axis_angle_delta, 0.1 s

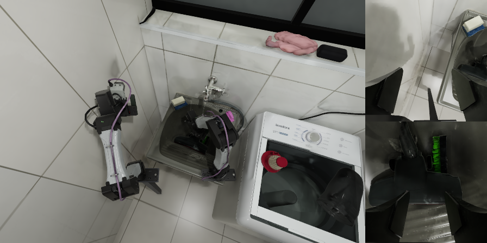R 271 -132 -24, 26 -27 -93, -56 -83 9, 61. L 278 270 318, 85 -2 -53, -1 -100 1, 87. Camera -192 -15 985, 50 0 -87, 0 -100 0

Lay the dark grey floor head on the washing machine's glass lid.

right position: 2.6 0.8 -0.8; rotation: -0.45 -0.41 0.79 6.9; gripper: 6.2
left position: 0.0 0.0 0.0
